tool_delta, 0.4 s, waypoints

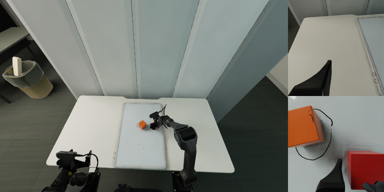R 103 952 473, -17 94 28, 87 1 50, 75. L -358 711 184, -1 55 84, 100 8 -4, 100. Camera 1000, 0 76 65, 100 0 0

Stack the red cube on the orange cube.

R498499503501500499482 L500500500
